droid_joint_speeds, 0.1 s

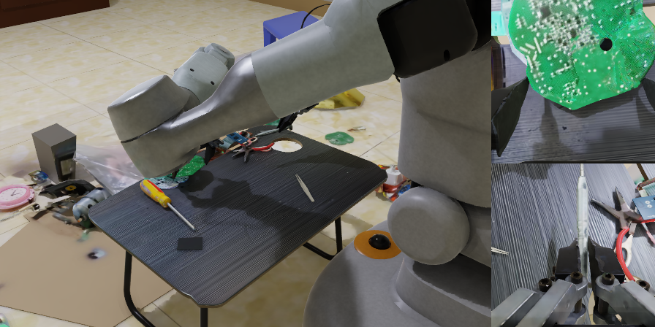R joints -35 48 3 93 3 -32 -67, 485 -126 85, 18 64 -75, 96 -28 -1, 8. L joints 1 -54 47 -91 -122 35 -65, 552 114 35, 34 -4 -94, -9 -100 1, 90. Camera -274 767 658, 61 -62 -50, -71 -70 0

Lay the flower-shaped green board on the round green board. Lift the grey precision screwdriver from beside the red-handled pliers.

[0.24, 0.17, -0.34, 0.13, -0.15, 0.03, -0.23, 1.00, 0.02, -0.05, 0.05, 0.29, 0.20, 0.05, 0.27, 0.46]
